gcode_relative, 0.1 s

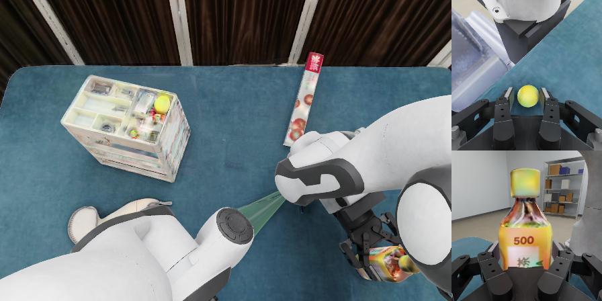R 223 -351 108, -82 -56 -11, -56 83 1, 72. L 155 94 28, -33 33 -88, 71 71 0, 40. Camera 176 -3 860, 37 2 -93, 4 -100 0

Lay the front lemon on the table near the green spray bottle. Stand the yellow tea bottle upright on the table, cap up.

T1 G91 G1 X6.3 Y4.6 Z4.2 A0.0 B0.0 C0.0 S85.0
T2 G91 G1 X0.0 Y0.0 Z0.0 A-0.1 B0.1 C-0.1 S41.7
